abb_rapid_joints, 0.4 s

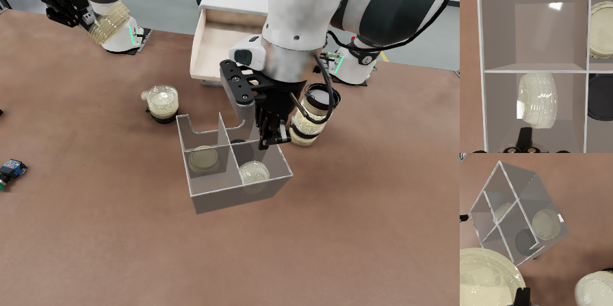R joints 13 -16 -2 -139 57 129 -10, 483 -295 320, 17 70 -70, -17 -68 -72, 2. L joints -36 43 -3 -67 7 112 30, 629 86 196, 8 3 -100, -93 -35 -9, 0. Camera 932 5 567, -59 2 -81, -9 99 9
T_ROB_R: MoveAbsJ [13.0,-16.3,-1.9,-139.1,57.3,129.4,-10.5], vmax, fine, tool0;
T_ROB_R: g_MoveTo 2.0;
T_ROB_L: MoveAbsJ [-35.9,42.7,-2.8,-66.8,7.3,112.3,30.4], vmax, fine, tool0;
T_ROB_L: g_MoveTo 0.4;

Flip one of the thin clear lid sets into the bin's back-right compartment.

T_ROB_R: MoveAbsJ [12.9,-16.8,-1.9,-138.4,59.6,128.1,-11.1], vmax, fine, tool0;
T_ROB_R: g_MoveTo 0.0;
T_ROB_L: g_MoveTo 0.2;
